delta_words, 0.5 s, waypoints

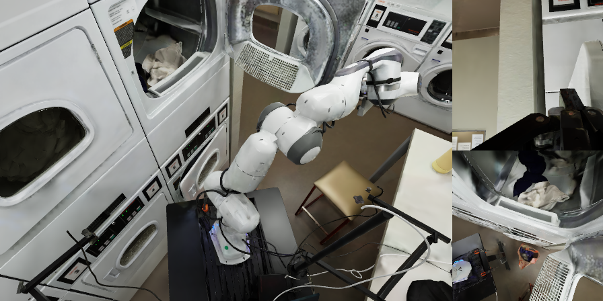R 454 764 859, -56 59 58, -73 -1 -68, 0. Camera 2283, 0 82 57, 100 0 0

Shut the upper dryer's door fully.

R left 79 down 3 near 68 cw 1 tipright 1
